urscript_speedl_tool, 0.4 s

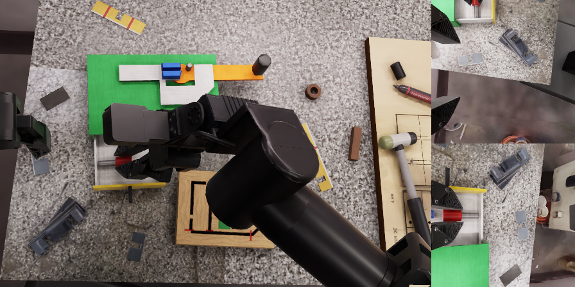R 7 835 173, -46 88 -4, -8 0 100, 17. L -154 738 162, 0 100 0, -100 0 -8, 74. Camera 866, 17 96 24, 98 -18 0

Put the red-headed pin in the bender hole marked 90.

speedl(in_tool([0.024, 0.008, -0.073, -0.07, -0.18, -0.25]), a=5) # right
rq_move(250) # right
speedl(in_tool([0.000, 0.000, 0.000, 0.00, 0.00, 0.00]), a=5) # left
rq_move(70) # left
